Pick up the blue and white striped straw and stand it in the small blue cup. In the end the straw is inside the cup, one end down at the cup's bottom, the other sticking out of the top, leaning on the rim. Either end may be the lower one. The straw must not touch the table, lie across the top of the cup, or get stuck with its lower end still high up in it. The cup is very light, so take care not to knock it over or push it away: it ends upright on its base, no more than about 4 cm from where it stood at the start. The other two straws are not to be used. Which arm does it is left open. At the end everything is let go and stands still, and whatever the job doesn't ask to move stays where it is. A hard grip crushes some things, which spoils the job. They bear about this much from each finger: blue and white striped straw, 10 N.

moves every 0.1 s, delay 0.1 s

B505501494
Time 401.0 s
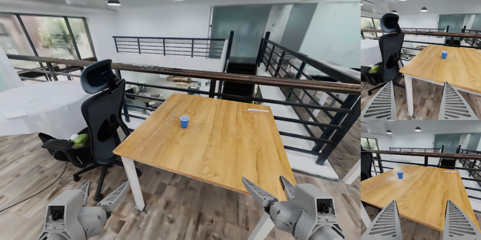C533 R570612331500536593600498501119e551563170 L440613329498536593600500503118e441560166 E500533

B509503489
B514504484
B518506482
B520507481
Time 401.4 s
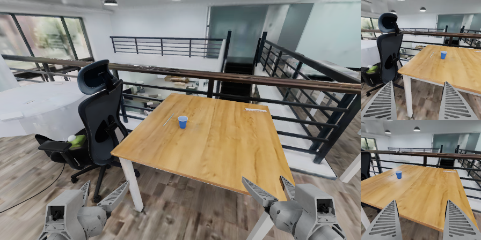C533 R570612331500536593600498501119e551563170 L440613329498536593600500502118e441560167 E500533

B521507481
B521508481
B521508481
B521508481
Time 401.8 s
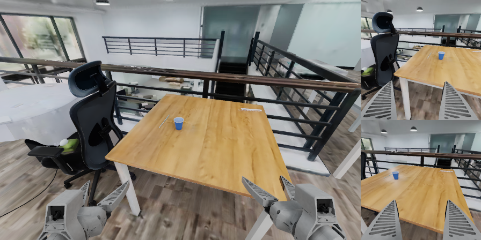C533 R570608325499536593600498501119e552559164 L440609322497536593600500503118e442556160 E500533

B521507480
B521507480
B521507480
B520508481
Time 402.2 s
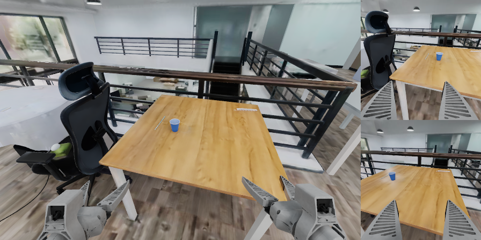C533 R568610329499536593600498501119e551561167 L438611326497536593600500503118e440558163 E500533

B520508481
B520508481
B521508481
B521507481
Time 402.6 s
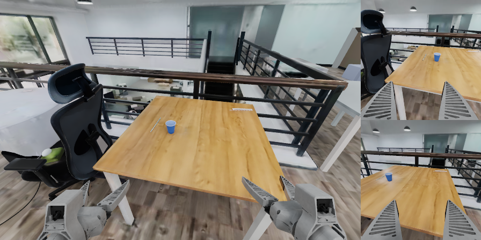C532 R569609331500536593600498501119e551559170 L439610329498536593600500502118e441556166 E500533

B521507481
B521507481
B520508481
B520508481
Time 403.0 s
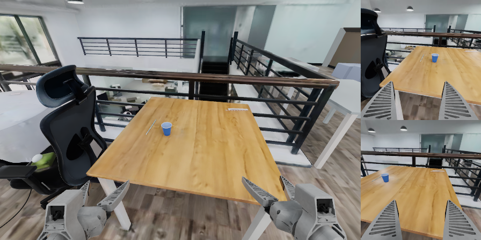C533 R571611329500536593600498501119e553562168 L441612327498536593600500503118e442559164 E500533

B520508481
B521508481
B521508481
B521508481
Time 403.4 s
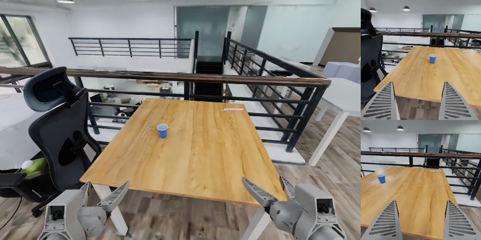C533 R566611330500536593600498500119e546561168 L436612328498536593600500502118e436558165 E500533

B521508481
B520508481
B520507481
B520507481
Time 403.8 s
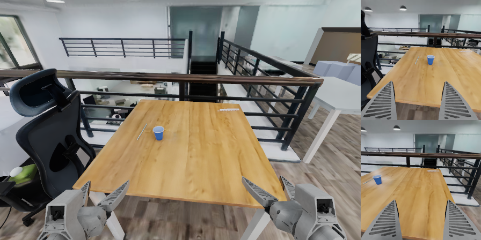C534 R571611330500536593600498501119e553561168 L441612327498536593600500503118e443558164 E500533

B520507480
B520508481
B521508480
B521508481
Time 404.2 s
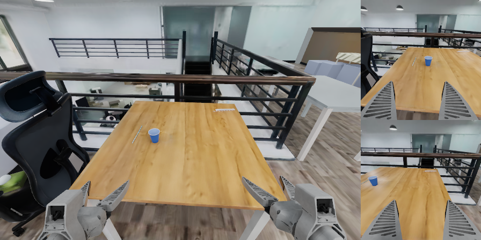C533 R568611329501536593600498500119e548561168 L438612328499536593600500501118e437558165 E500533

B521508481
B521508481
B520508481
B520508481
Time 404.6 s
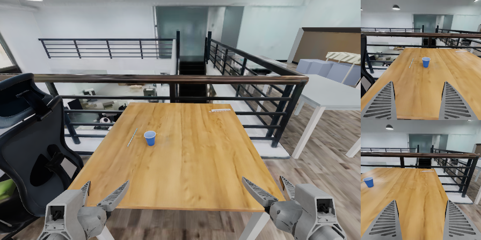C533 R572613333500536593600498501119e553564172 L442614331498536593600500502118e443561168 E500533

B520508481
B520508480
B520508481
B520507480
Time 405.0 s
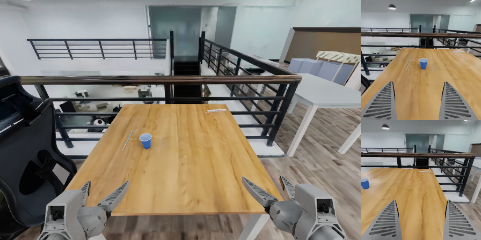C532 R568611333501536593600498499119e547562172 L439612333499536593600500501118e437559170 E500533

B520507481
B521507481
B521507481
B521507481
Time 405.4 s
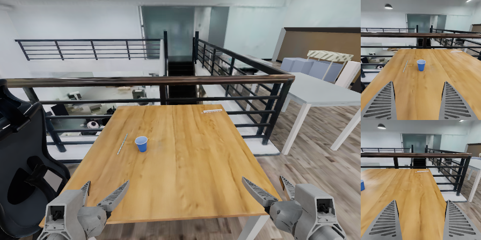C533 R571611326500536593600498500119e552561165 L441612324498536593600500502118e441558162 E500533

B521506480
B521506481
B521506481
B521506481
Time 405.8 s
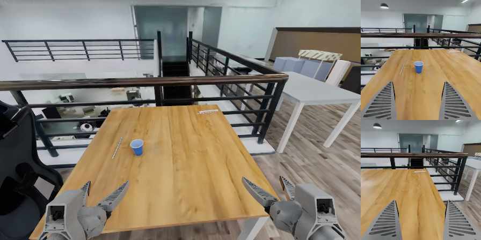C534 R570613327500536593600498501119e551564165 L440614325498536593600500502118e441561162 E500533

B521506481
B521505481
B521505480
B521505481
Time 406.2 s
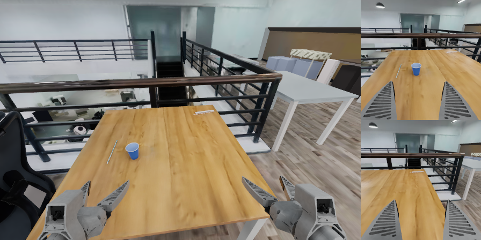C533 R567610329500536593600498500119e548561168 L437611328498536593600500502118e437558165 E500533

B522505481
B522506481
B522506481
B521506481
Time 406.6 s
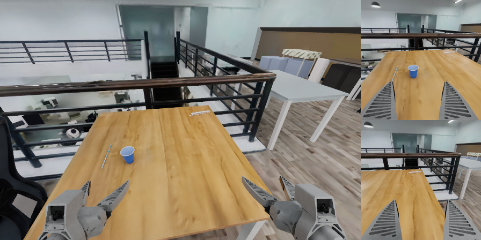C533 R569611324500536593600498501119e550562162 L439612321498536593600500502118e440559159 E500533

B521506481
B521506481
B521506481
B521506480
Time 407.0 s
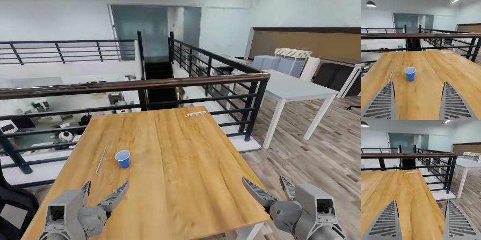C532 R569609331499536593600498502119e552560169 L439610327497536593600500503118e442557165 E500533

B521506480
B521505481
B522505481
B522505481
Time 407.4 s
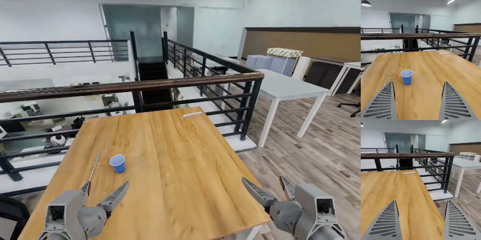C533 R566612324500536593600498501119e547562163 L436613322498536593600500502118e437559159 E500533

B522506481
B522506481
B521506481
B521506481
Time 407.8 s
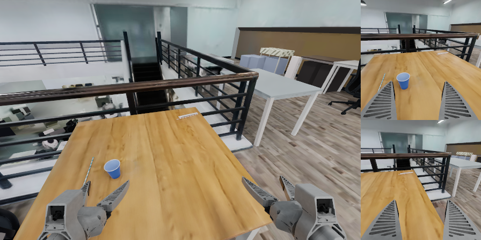C533 R571610330500536593600498500119e551561169 L441611329499536593600500502118e441558166 E500533

B521506481
B521506481
B521506481
B521506480
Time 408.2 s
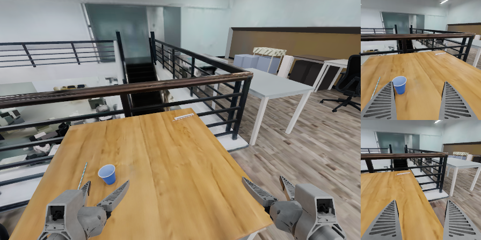C533 R570612328500536593600498501119e552563166 L440613325498536593600500502118e441560162 E500533

B517505486
B512503492
B507502496
hold
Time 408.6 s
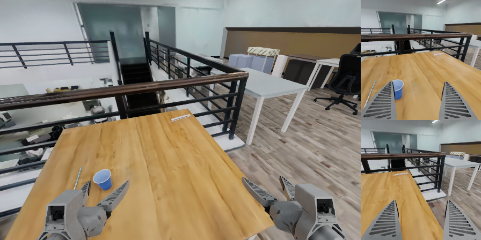C532 R570609325501536593600498500119e550559163 L440610323499536593600500502118e440556160 E500533

hold
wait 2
L488503506
L476506512
L460513522
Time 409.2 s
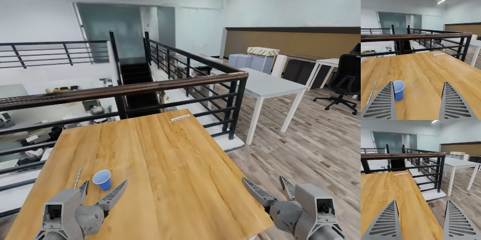C533 R572615328499536593600498502119e555566167 L439617326497536593600500503118e444566164 E500533

L449516529
L450515530500504502500
L457514529500508505500
L469512522499514510500
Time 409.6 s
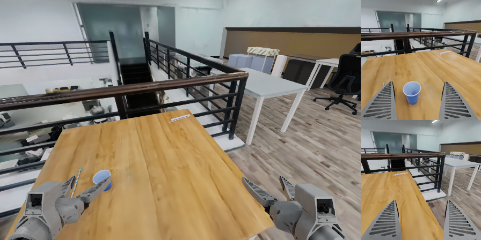C533 R572615328499536593600498502119e555566167 L417624337500537593600504498118e433578174 E500533

L478509516498519513500
L483506513498521515500
L483507512498522516500
L485507511498522516500
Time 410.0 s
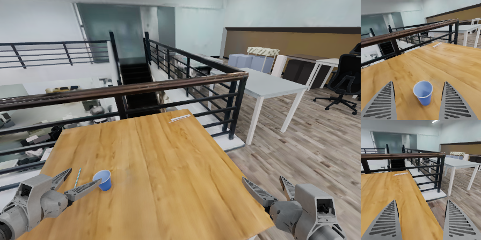C533 R572615328499536593600498502119e555566167 L410628341516542590595520474118e417578182 E500533

L485506510498521516500
L486506509498521516500
L486506509498522516500
L486505509498522516500
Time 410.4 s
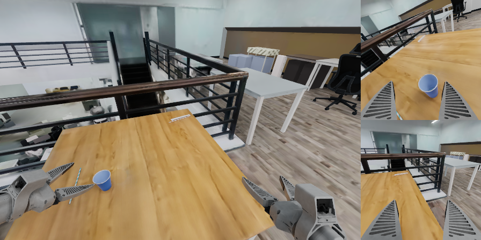C533 R572615328499536593600498502119e555566167 L405631344532550580576537447118e401573194 E500533

L486504509498521516500
L486504509498521516500
L487504509498521516500
L486503509498521516500
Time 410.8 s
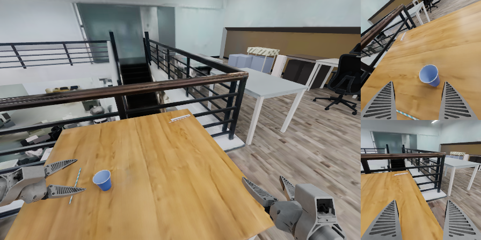C533 R572615328499536593600498502119e555566166 L400634346543561567547548426118e389566209 E500533

L486503509498521516500e480467551
L486503509498521516500e483462553
L486502509498522516500
L485500510499522516500
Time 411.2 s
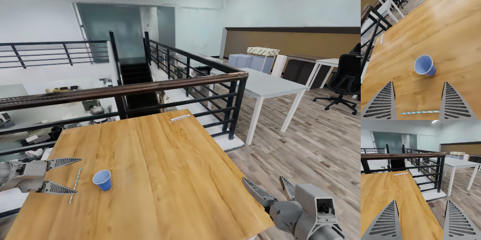C533 R572615328499536593600498502119e555566166 L396639347546573550512550415118e382555229 E500533

L483495513500521516500
L482493515500521517500
L480490518501521517500
L482486523503521516500
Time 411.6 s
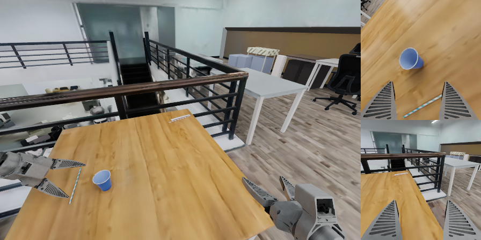C533 R572615328499536593600498502119e555566166 L391645345542585531475543413118e382547249 E500533

L486487525503522515500
L491490525502521514500
L492493522502521513500e510492541
L491495519501521513500
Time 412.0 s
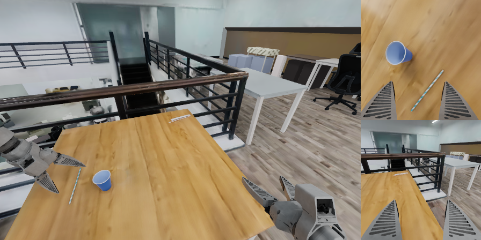C533 R572615328499536593600498502119e555566166 L385646348529594517441531425118e385549265 E500533

L490494520501521514500
L491499518501521514500
L491500517500521513500e509454529
L484494518501519512500e510457526
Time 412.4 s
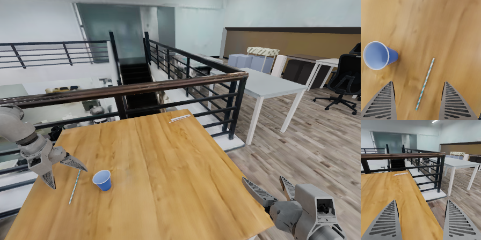C533 R572615328499536593600498502119e555566166 L381651350514599507418515445118e388543278 E500533

L483492520502519513500e510467521
L488489522503516510500e507479513
L496492520503510506500
L501498509501505502500
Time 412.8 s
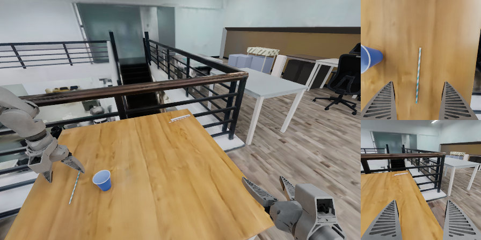C533 R572615328499536593600498502119e555566166 L374651355500600505407501464118e391533285 E500533

L502500502
hold
hold
hold
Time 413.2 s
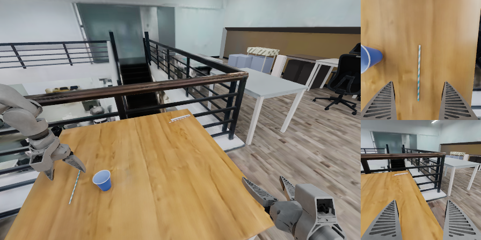C533 R572615328499536593600498502119e555566166 L375651356499600505405501467118e391532286 E500533

L502505495500500500460
L504510490500500500460
L502521488500501501460
L501529488500501501460
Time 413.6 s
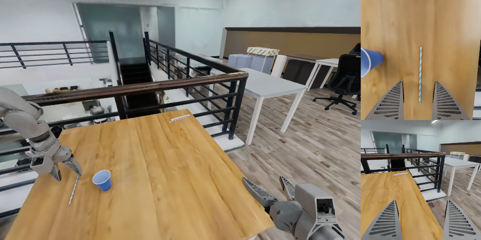C533 R572615328499536593600498502119e555566166 L376653354499600506405501468071e390533284 E500533

L501530492499500500460
L499529495499500500478e504506506
L500521499500500500494
L500509505
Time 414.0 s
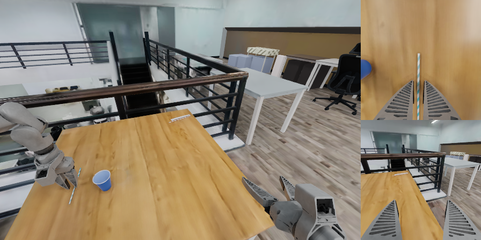C533 R572615328499536593600498502119e555566166 L376665350499600504405500469022e390537284 E500533

L500504504
L500503500
hold
hold
